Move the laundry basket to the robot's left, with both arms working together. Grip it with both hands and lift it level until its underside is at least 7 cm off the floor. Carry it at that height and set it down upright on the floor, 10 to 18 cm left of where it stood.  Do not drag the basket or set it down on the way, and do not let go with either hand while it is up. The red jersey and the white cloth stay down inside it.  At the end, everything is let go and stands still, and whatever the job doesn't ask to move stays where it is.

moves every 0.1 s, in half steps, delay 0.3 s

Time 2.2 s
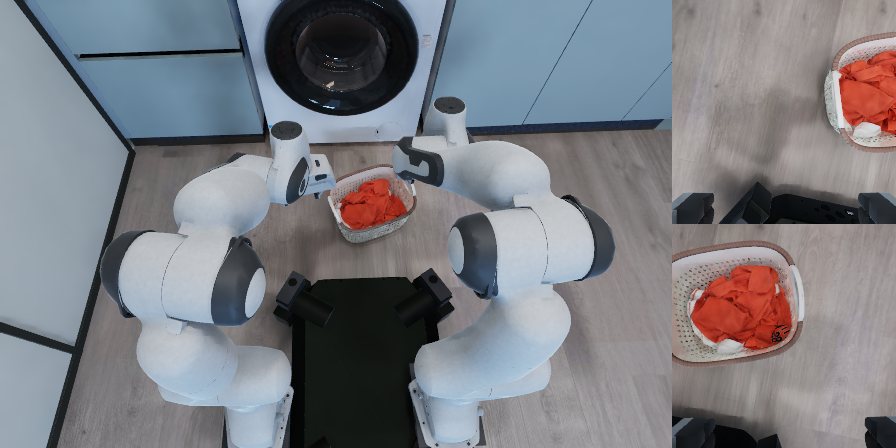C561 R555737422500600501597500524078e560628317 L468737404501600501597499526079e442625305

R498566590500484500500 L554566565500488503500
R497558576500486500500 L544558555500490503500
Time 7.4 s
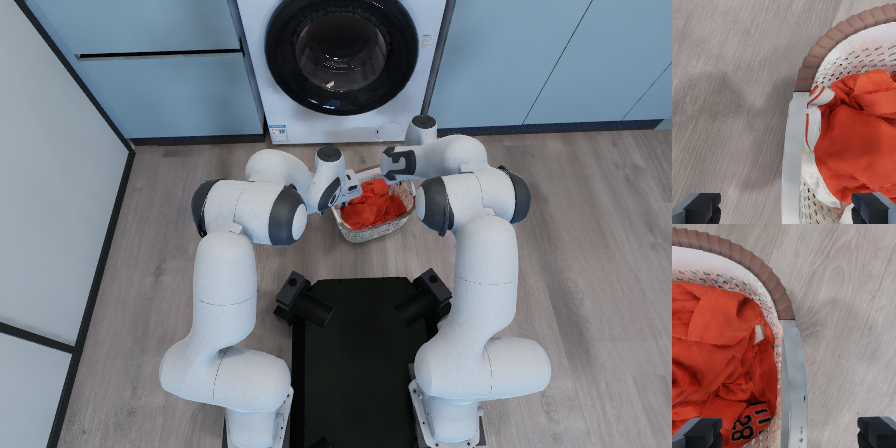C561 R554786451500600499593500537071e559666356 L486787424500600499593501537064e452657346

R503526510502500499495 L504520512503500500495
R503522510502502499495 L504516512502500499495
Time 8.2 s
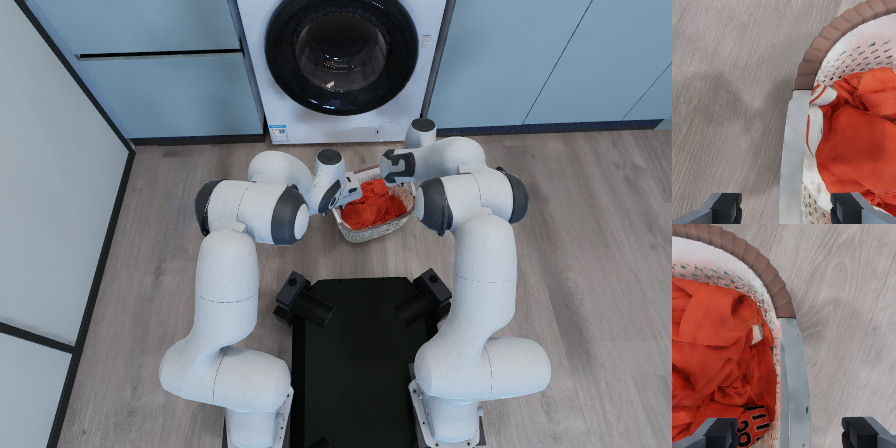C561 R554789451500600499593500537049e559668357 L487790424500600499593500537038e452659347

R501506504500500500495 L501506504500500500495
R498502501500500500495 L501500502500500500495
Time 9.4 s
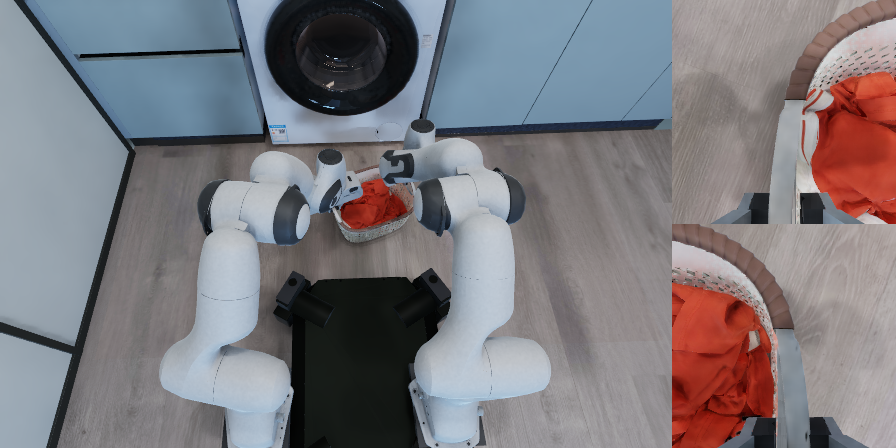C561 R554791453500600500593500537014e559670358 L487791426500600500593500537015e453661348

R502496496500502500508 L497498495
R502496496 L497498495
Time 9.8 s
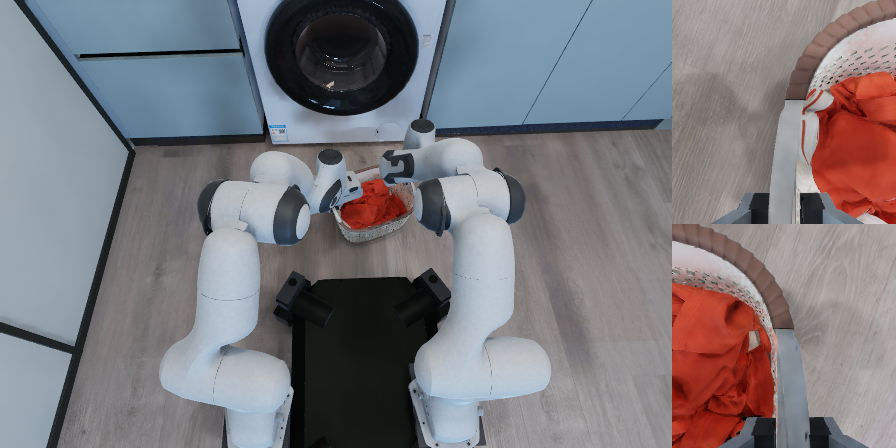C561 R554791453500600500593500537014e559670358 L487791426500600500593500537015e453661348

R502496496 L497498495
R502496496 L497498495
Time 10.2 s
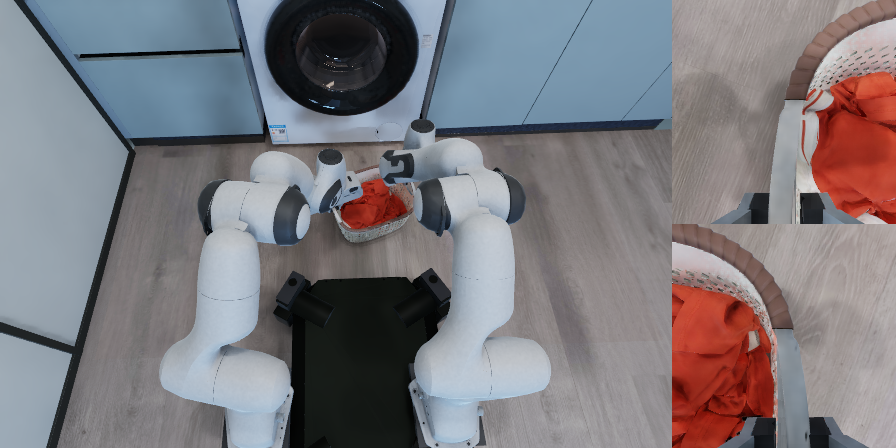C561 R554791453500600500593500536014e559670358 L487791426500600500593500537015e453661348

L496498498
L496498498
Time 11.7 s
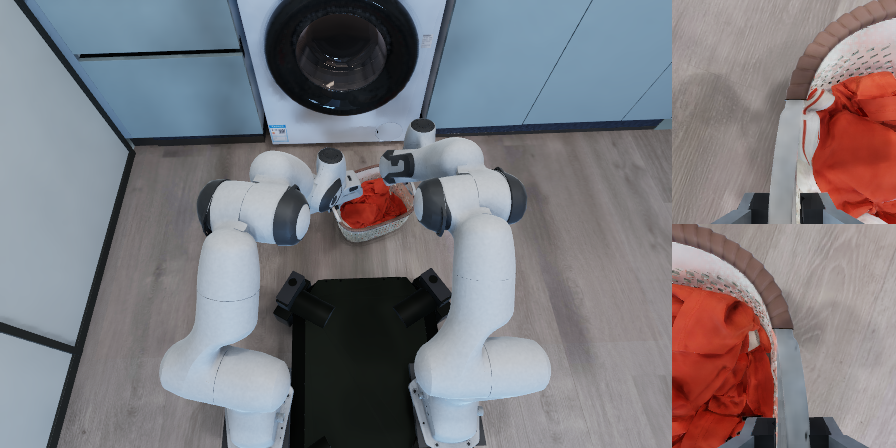C561 R554788453500600501593499536014e559667357 L487788426500600500593500537015e453658347

R502388489 L500388490
R502436489 L499434488
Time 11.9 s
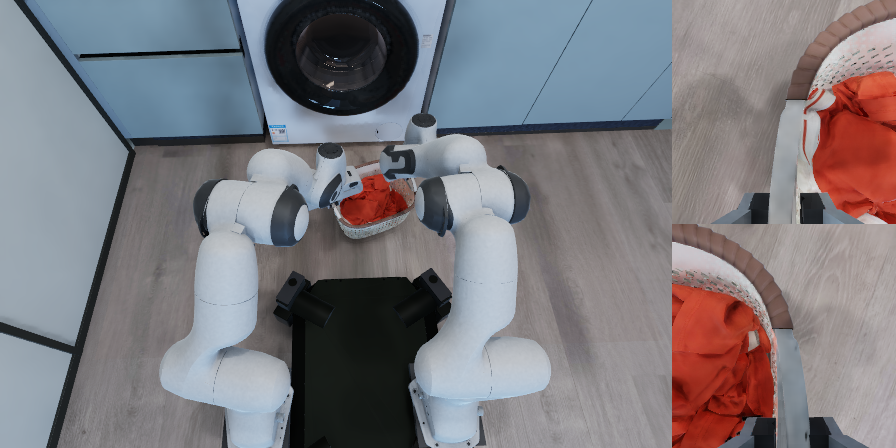C561 R554780454500600501593499536014e559663355 L487780427499600500593501538015e452654344

R502482489 L499480488
R503512490 L500510493
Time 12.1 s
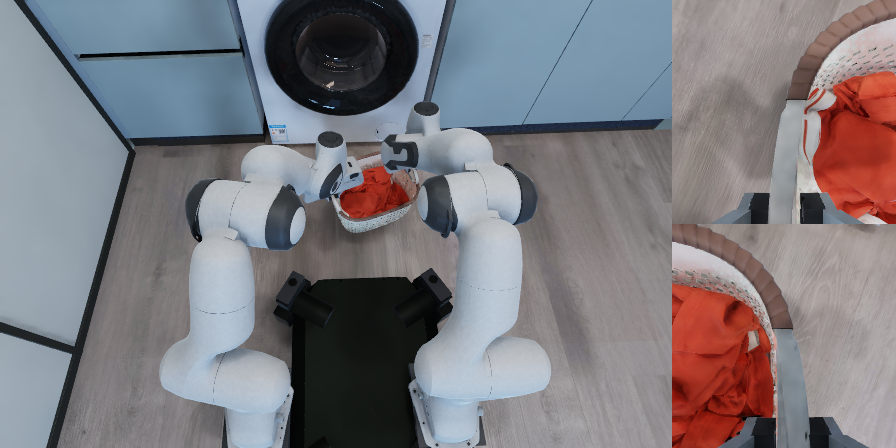C561 R554768454500600502593499536014e559657351 L487768427499600501593501538015e451648339

R501520494 L499518496
R502516499 L501514502
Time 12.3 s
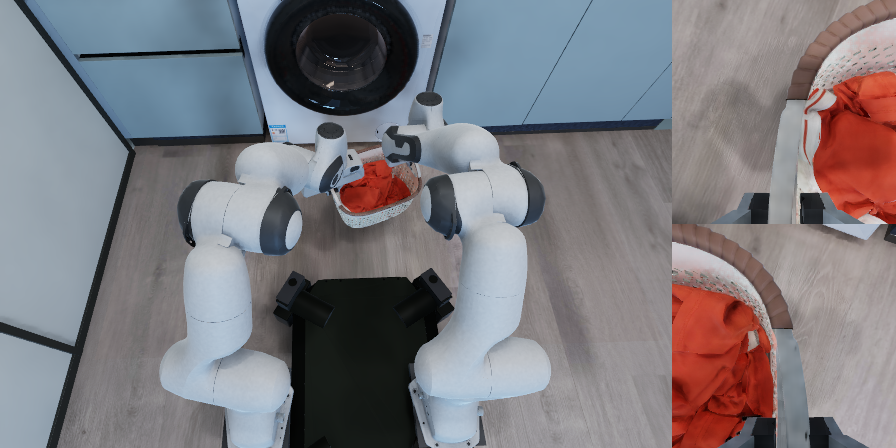C561 R554764453500600502593499536014e559654349 L487764426499600501593501538015e451645336

R502512506 L500510507
R501508509 L500508510
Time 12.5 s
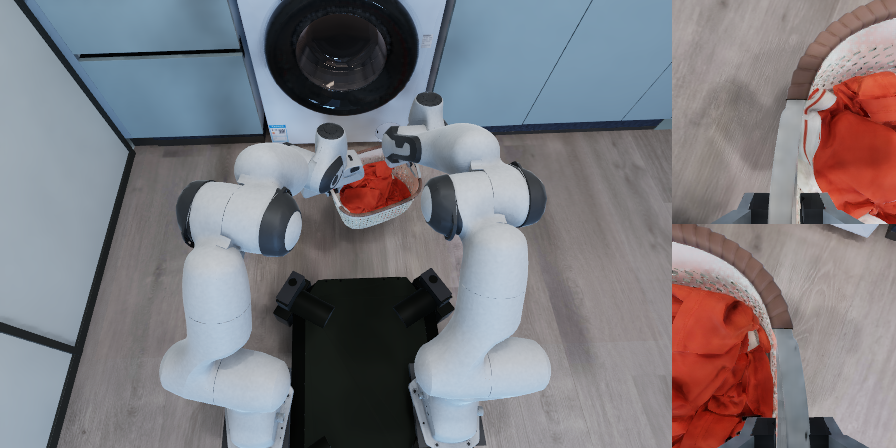C561 R554764452501600501593499536014e559654349 L487765425498600500593501538015e451645336

R503504510 L500504510
R503502510 L501502512
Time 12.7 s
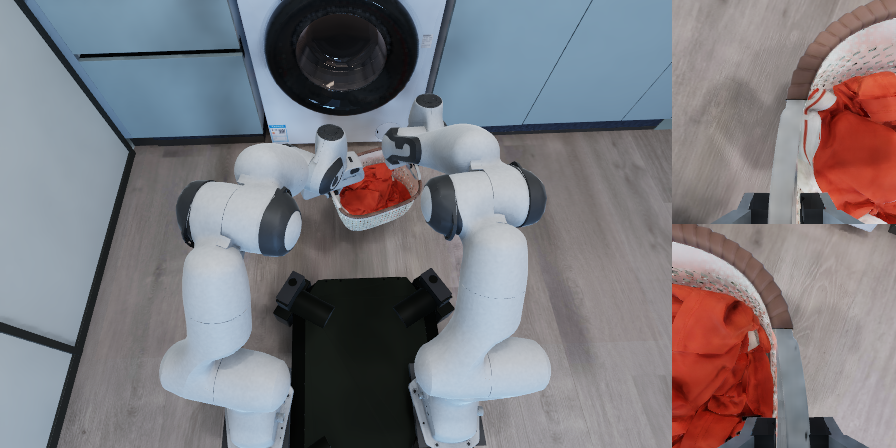C561 R554765451501600500593499536014e559654349 L487766424499600499593501538015e450645337

R504500512 L503498510
R503500510 L501498509
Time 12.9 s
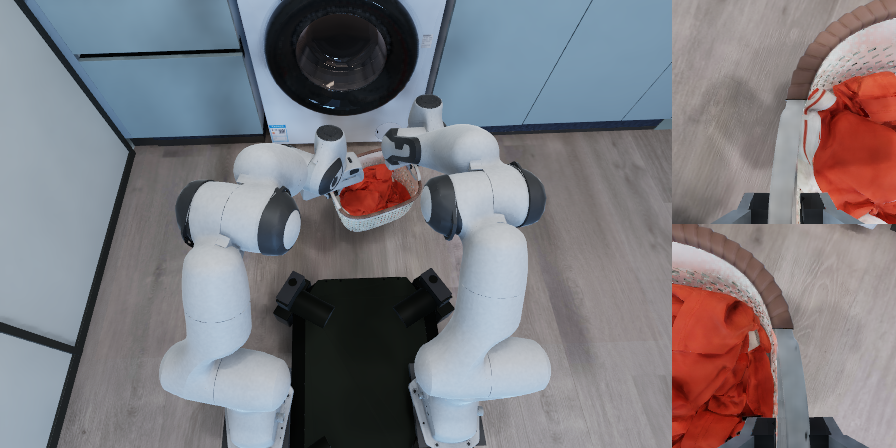C561 R554766451501600500593500536014e559654349 L487766424499600499593501537015e450646337

R503502508 L502498506
R502502503
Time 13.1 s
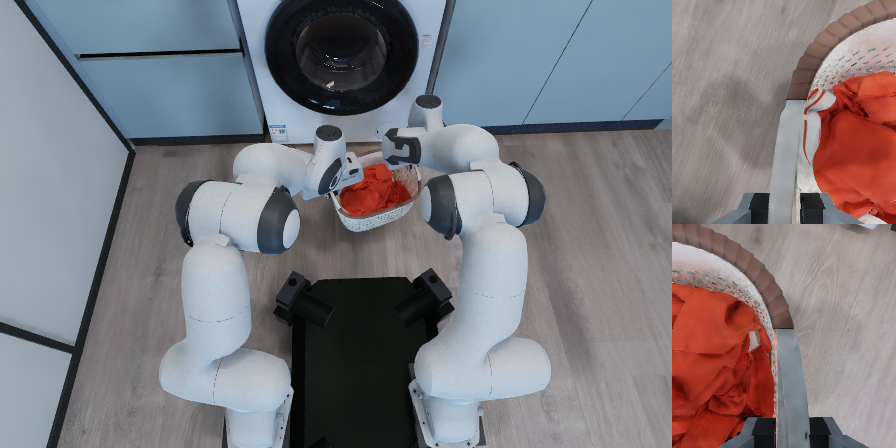C561 R554766452501600500593499537014e559654350 L487766425500600499593500537015e450646337

hold
hold
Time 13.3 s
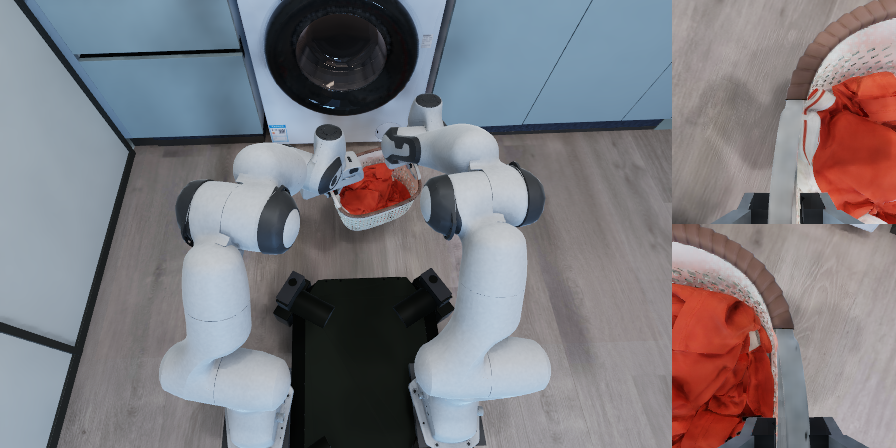C561 R554765453501600500593499537014e559655350 L487766426500600499593500537015e450646338

hold
hold
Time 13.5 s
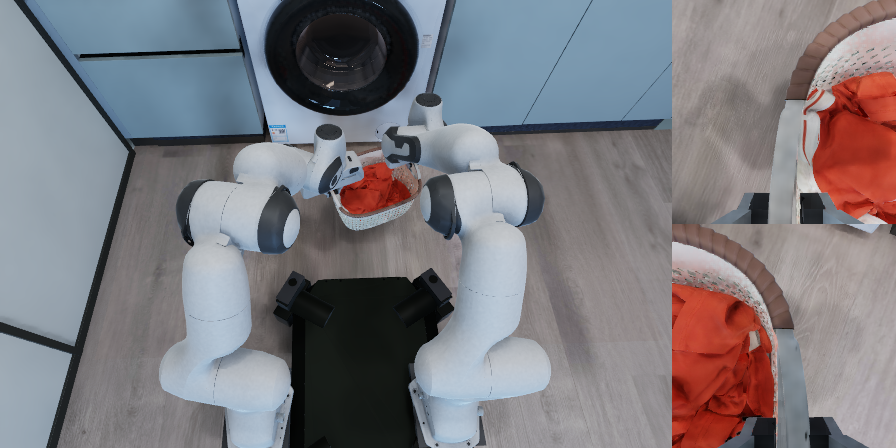C561 R554766453500600500593500537014e559655350 L487766426500600499593500537015e450646338

hold
R476500497 L476498497
R453500496 L452498498
R426500496 L423498496
R403500495 L403498491
R401498495 L402496486
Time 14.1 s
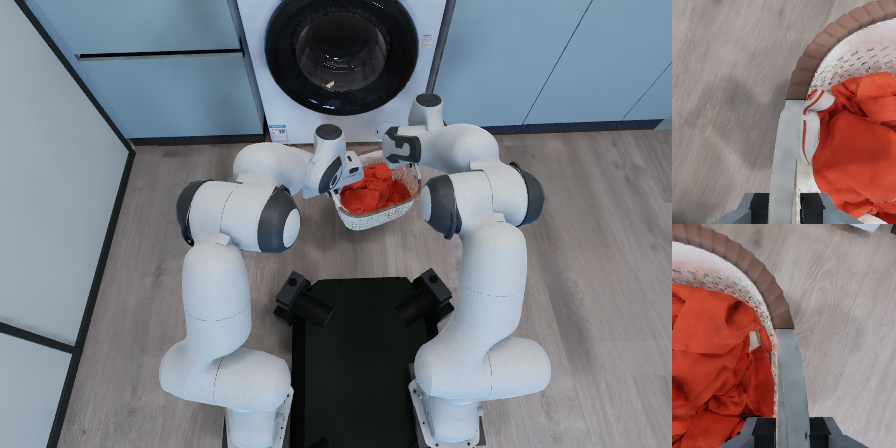C561 R552766453500600500593500538014e559655350 L485766427500600499593500536015e449646338

R398496494 L400494483
R399494493 L401492482
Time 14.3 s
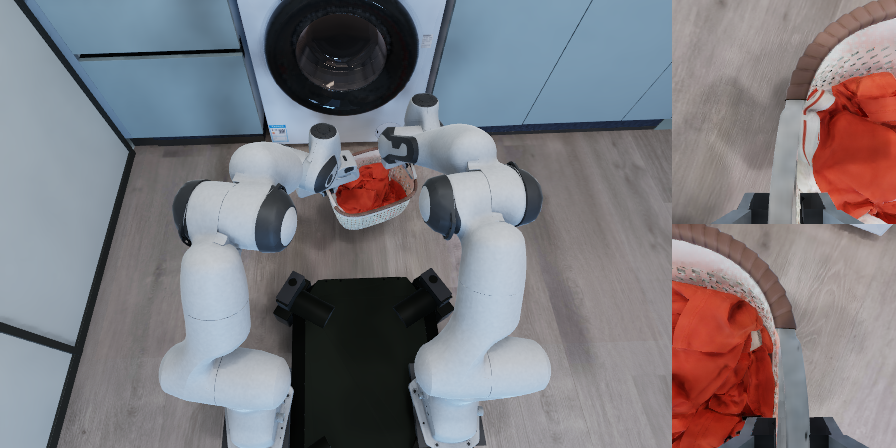C561 R547766453499600500593501538014e557656350 L480767427500600499593500536015e447646338

R408494492 L411492482
R408500492 L410496481
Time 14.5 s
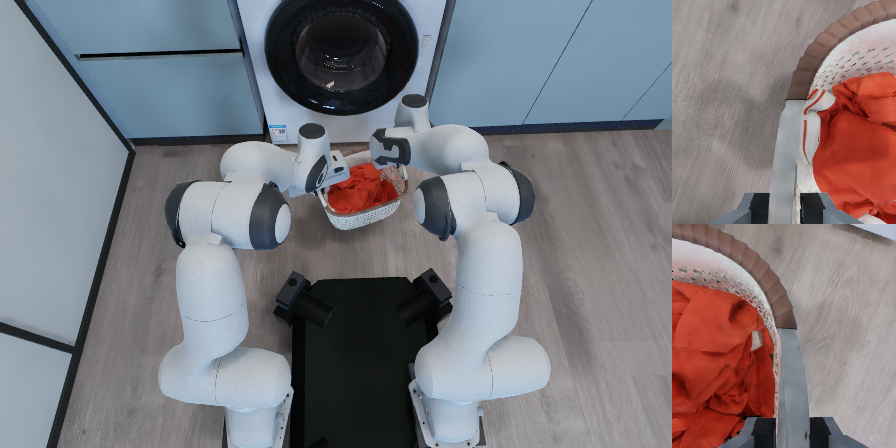C561 R540767453499600500593501538014e554656351 L472767427500600499593500536015e444645338

R408504492 L410502481
R425528492 L428524482
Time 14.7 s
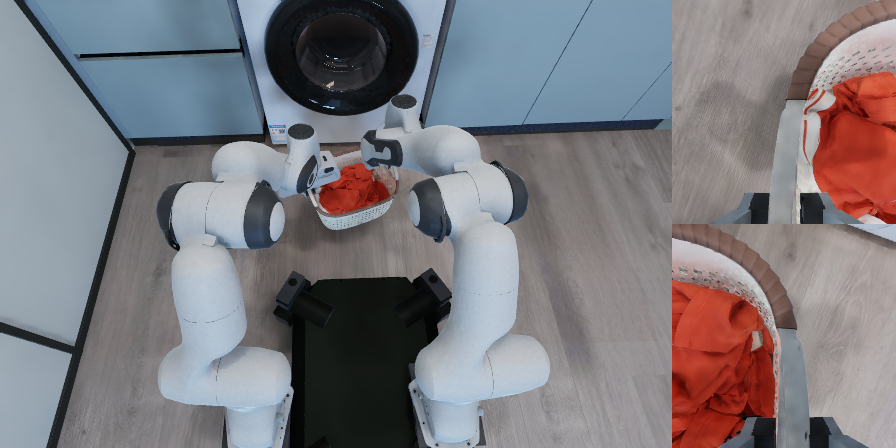C561 R533767453498600500592501538014e552657351 L465767427500600499593500536015e442644337

R444548493 L446546482
R469572495 L472570485
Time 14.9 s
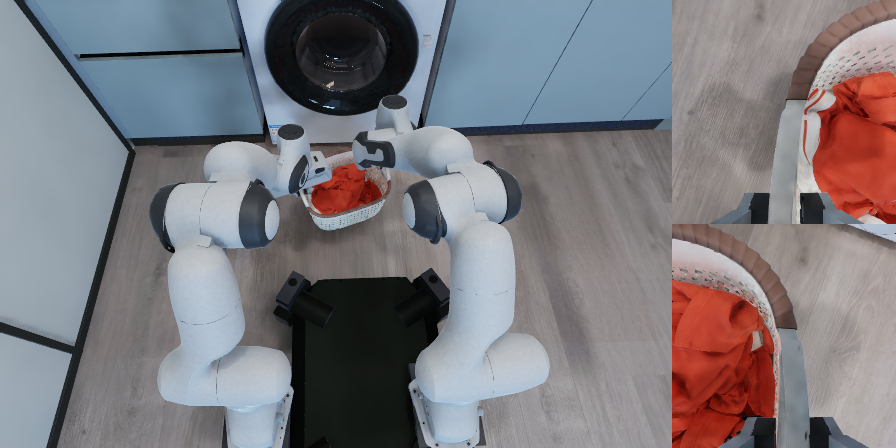C561 R525767452498600500592502538014e549658351 L457768427500600499593501536015e439644337

R487584499499504496500 L489584491
R497584502502504496500 L498586497
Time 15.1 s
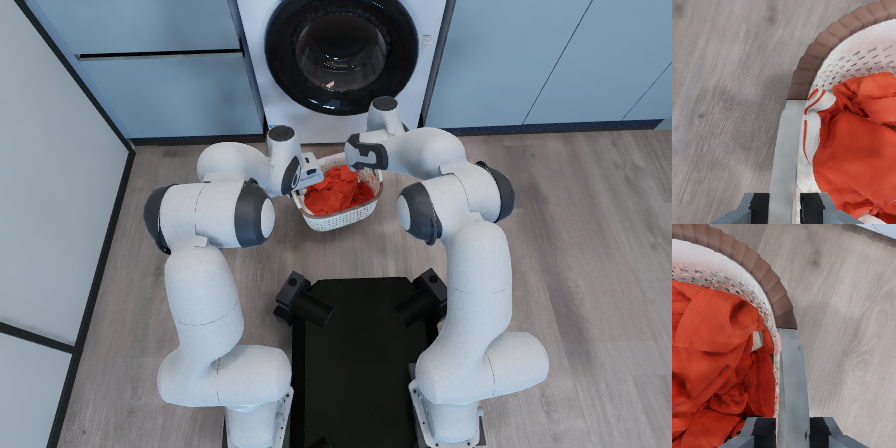C561 R521769452498600500592502539014e547660352 L454769426500600499593501536015e438644337

R498560504502504496500 L498564501
R499546506504504495500 L496550505
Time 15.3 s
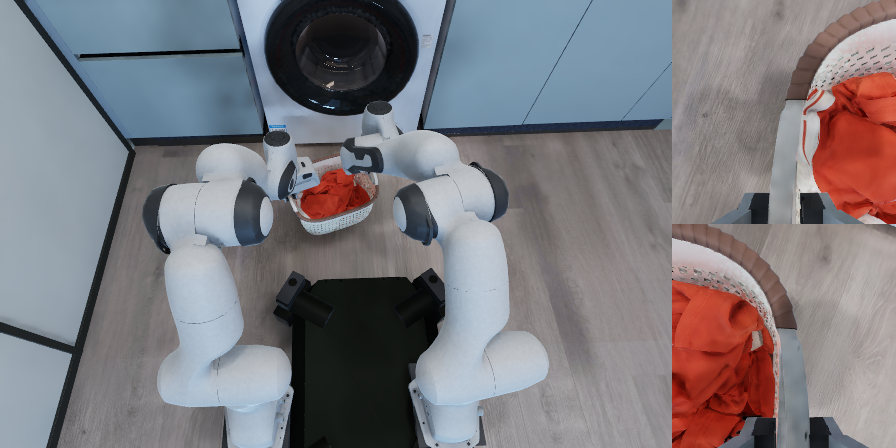C561 R519776451498600498592502539014e546664354 L452776424500600499593500537015e438647340

R499534508505504497500 L496538508
R499528508507504495500 L496532508
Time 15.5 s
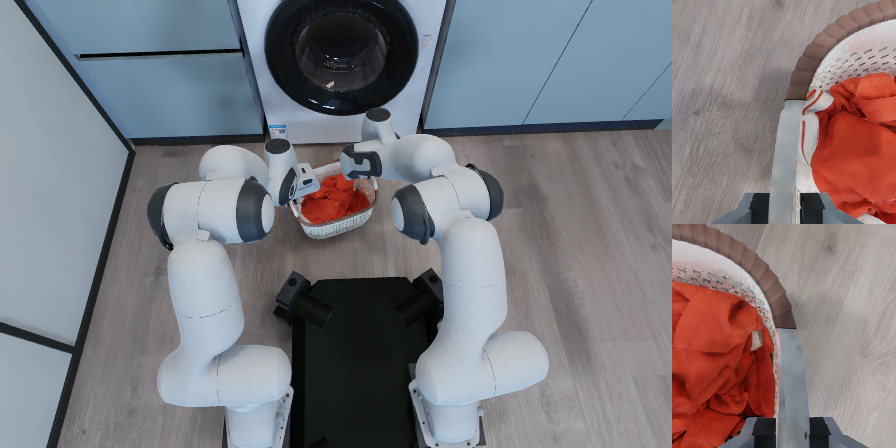C561 R519781451498600498592503539014e546666355 L453781424501600499593499537015e437649342

R499526508505504497500 L496530508
R497522507504504495500 L497528507
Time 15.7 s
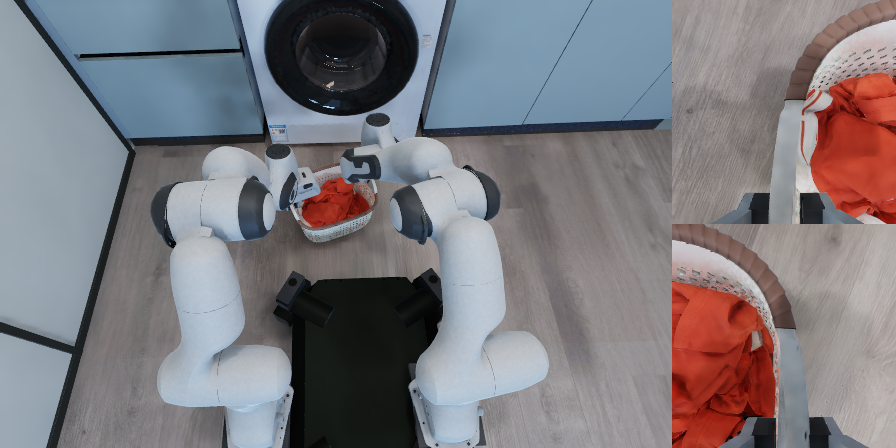C561 R519784451498600498592503539014e546668356 L453784424501600499593499537015e437651343

R497520507504504495500 L497526507
R497520507505504497500 L497524507
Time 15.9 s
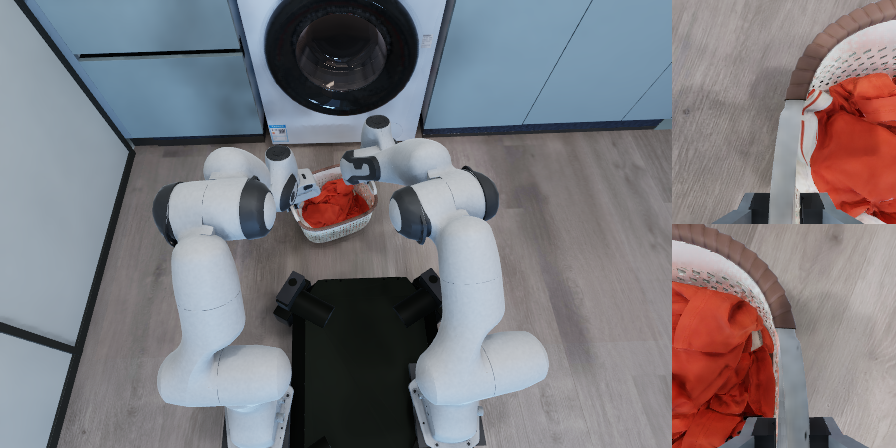C561 R519786451498600498592503539014e545670356 L453786424502600499593499537015e437652344

R497518507507504495500 L497524507
R499520506507504495500 L497526507
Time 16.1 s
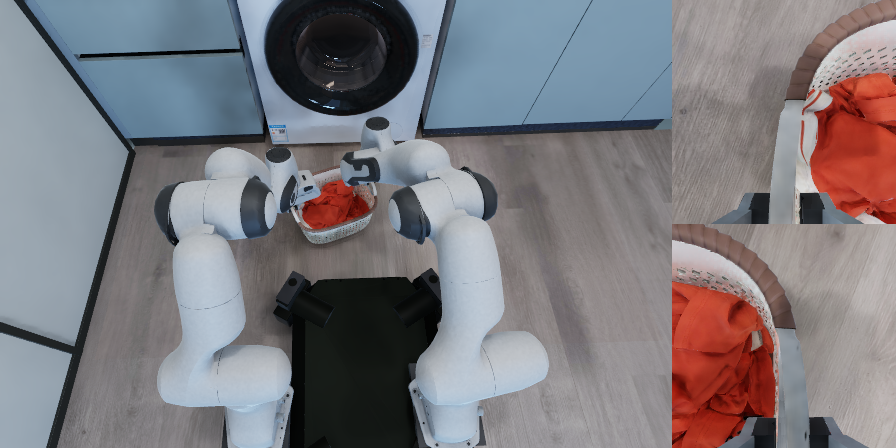C561 R519788451498600497592503539014e545671357 L453788424502600499593499537015e438654345

R499516506507504495500 L497520507
R499510506504504495500 L497516507
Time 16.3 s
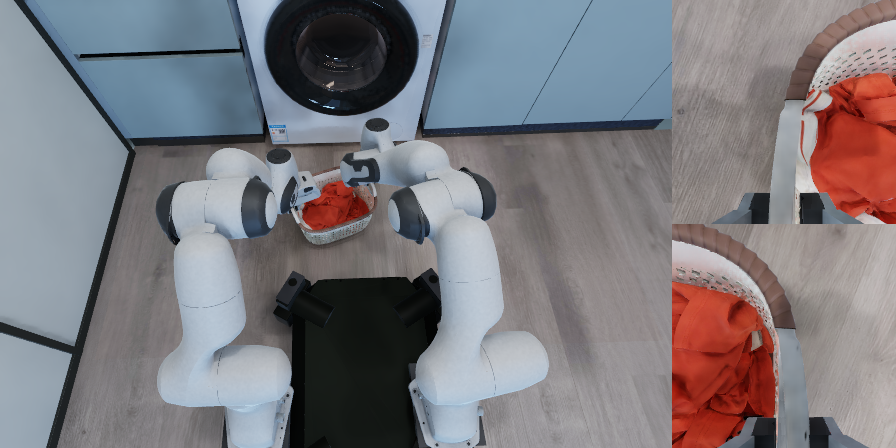C561 R519790451498600498592503539014e545672357 L453789424502600499593499537015e438654346

R499504506504504495500 L497510507
R499502506504504495500 L496508505
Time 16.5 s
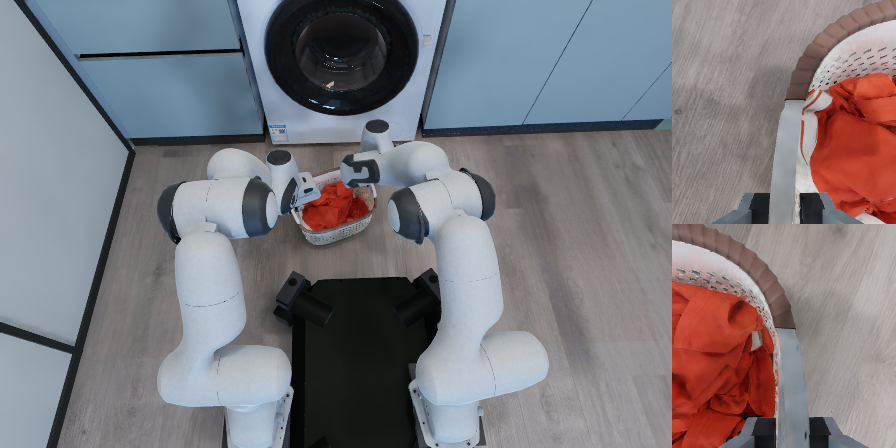C561 R519791451498600498592503538014e545673358 L453790424502600499593499537015e438655346

R500502503504504495500 L498508504
R500502503504504495500 L497508502
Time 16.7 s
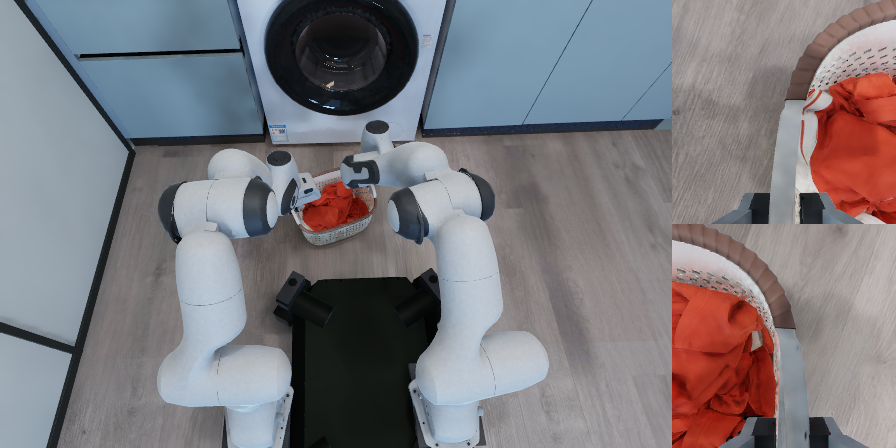C561 R519791451498600498592503538014e545673358 L453791424502600499593499537015e438656347

R500502503504504495500 L497508502
R500502503504502495500 L498508501
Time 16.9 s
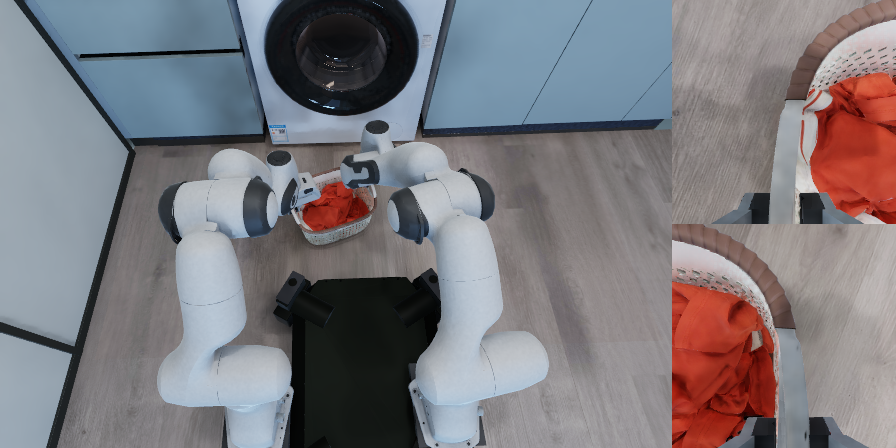C561 R519791451498600498592503538014e545673358 L452791424502600499593499537015e438656347

L497506500
L499504498
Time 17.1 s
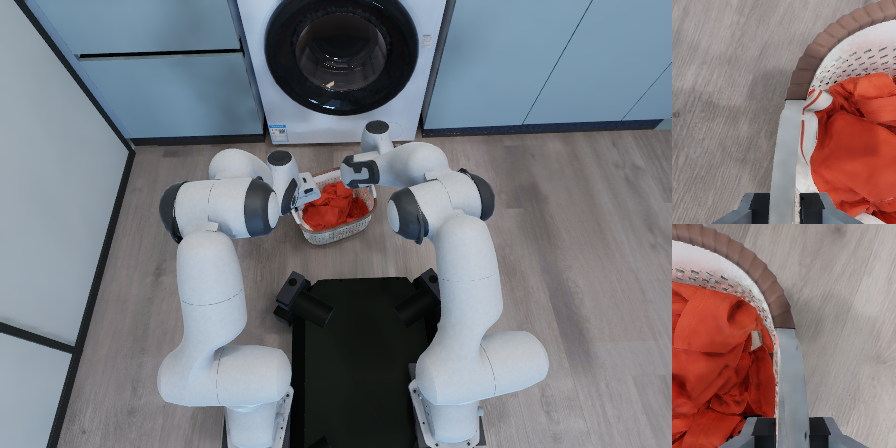C561 R519791451498600498593502537014e545673358 L452791425501600500593499537015e439656347

hold
hold
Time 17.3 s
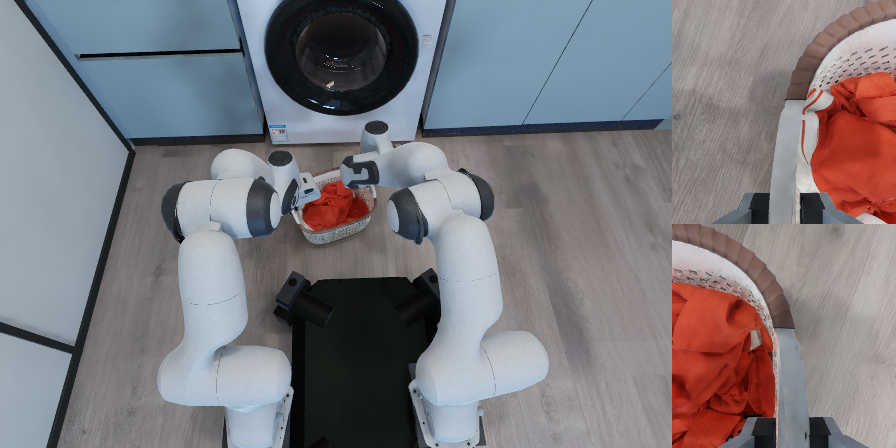C561 R519791452499600499593501537014e545673358 L452791425500600500593500536015e439656347

hold
hold
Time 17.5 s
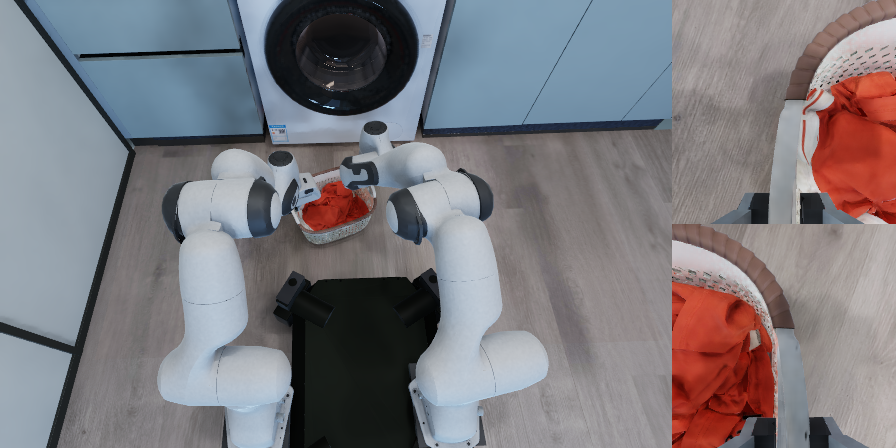C561 R519791452500600500593500537014e544673358 L452791425500600500593500536015e439656347

hold
hold
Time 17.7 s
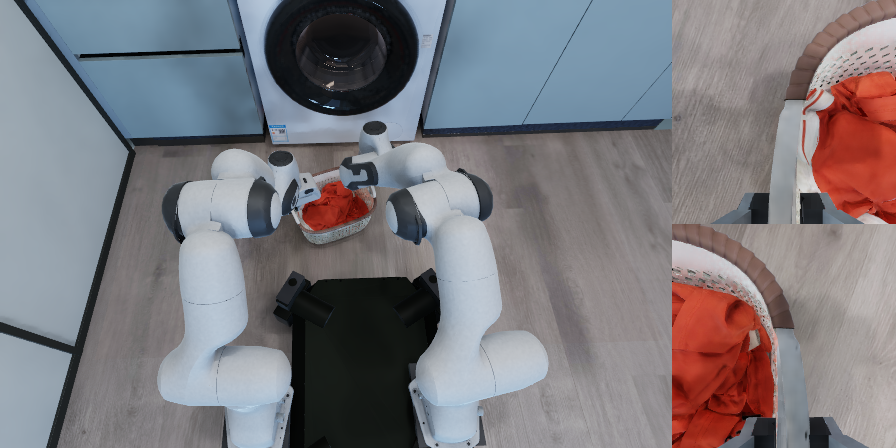C561 R519791452500600500593500537014e544673358 L452791425500600500593500536015e439656347

hold
hold
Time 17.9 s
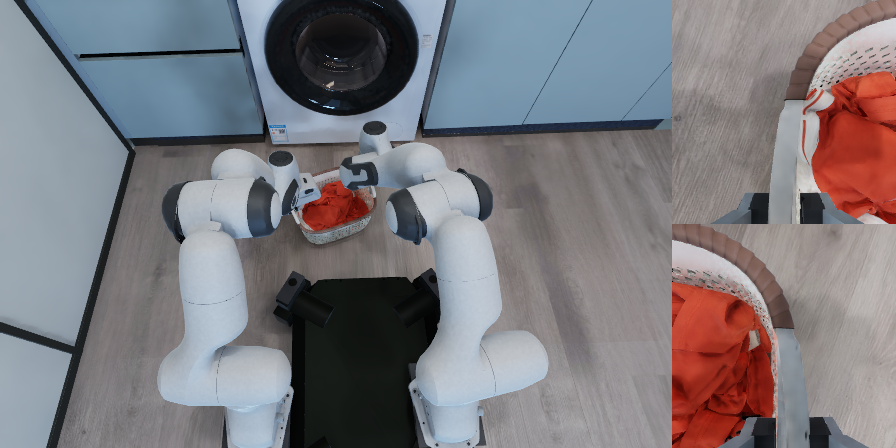C561 R519791452500600500593500537014e544673358 L452791425500600500593500536015e439656347

hold
R500500497500500500529 L500502497500498500529
R500500497500500500529 L500502497500498500529
R497500495498500501521 L502500499502500499520
R483500490 L513494505
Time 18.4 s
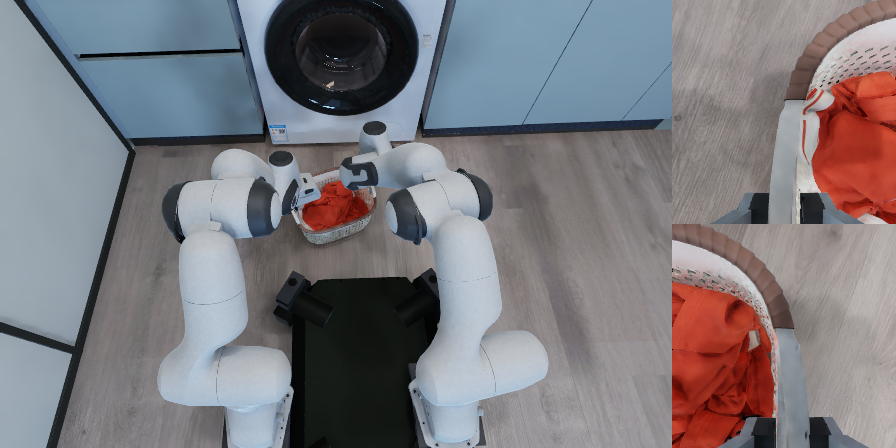C561 R519791452501600501593499537021e544673358 L452791425499600500593501537023e439656347

R477500489 L519488509
R480500490 L519486509
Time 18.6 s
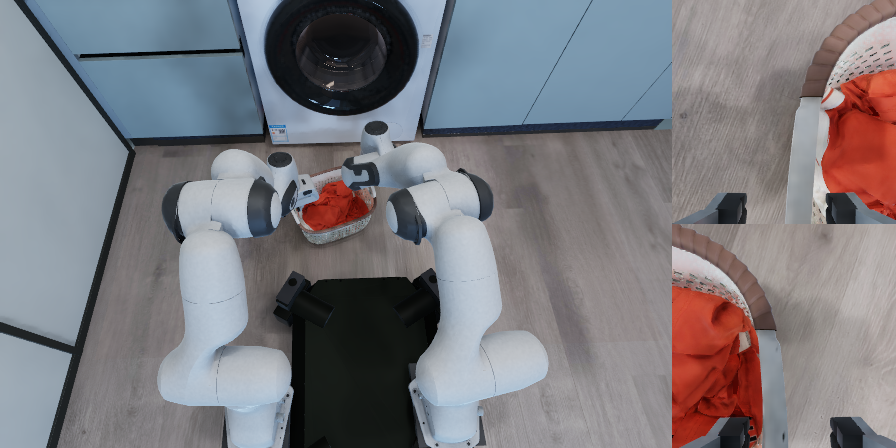C561 R522791453502600502593498537043e545674358 L450793424498600498593502538044e439657348

R486498490 L515486507
R493498493 L508488504
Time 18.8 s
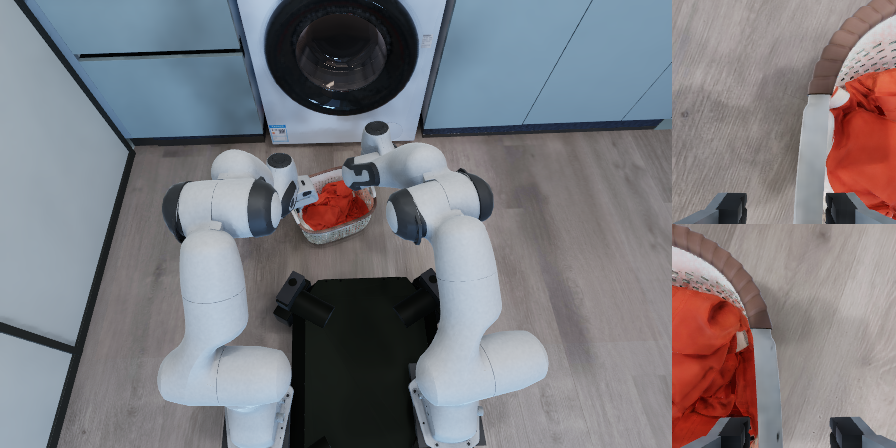C561 R521792453501600501593498537040e544674358 L450793424499600499593502537042e439657348

R498498494 L501490502
R502468496497502500537 L498462501499500498536
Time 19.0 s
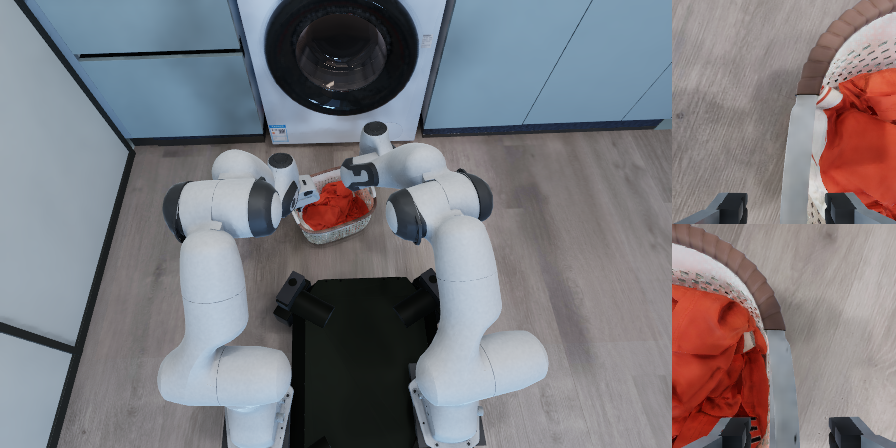C561 R519792452501600501593499537040e544674358 L452793424499600500593501537042e439657348

R502438496498502501537 L499436498499500498536
R502394499498502501524 L498396494497500500523
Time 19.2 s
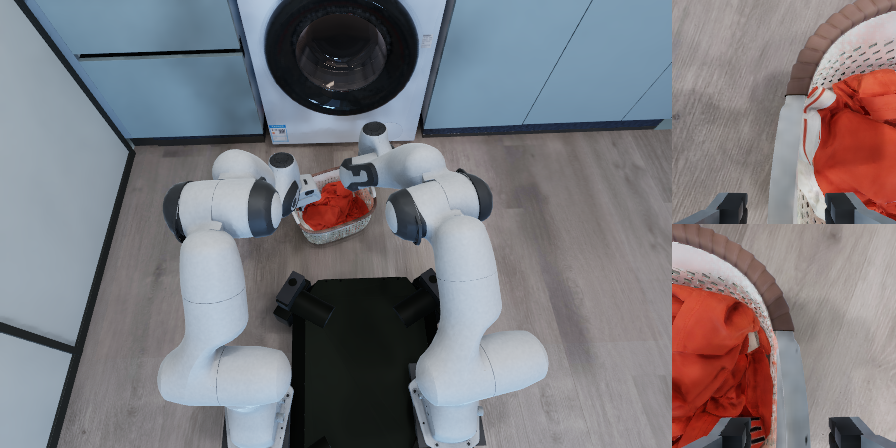C561 R519792452500600501593499538040e544674358 L452792425499600500593500537042e439656347

R502356496 L497366490
R503376490 L496392483
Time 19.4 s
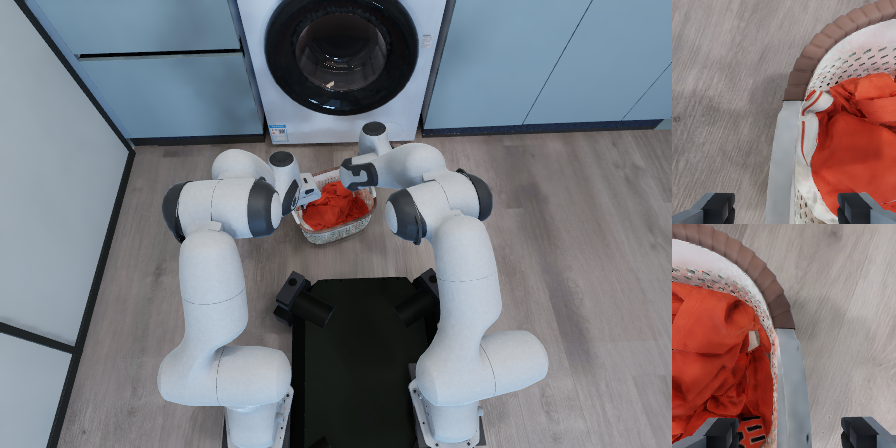C561 R519789452501600500593499538077e544672357 L453788426499600501593500536078e439654346

R504414485 L495432479
R505460479 L495476476497498495500
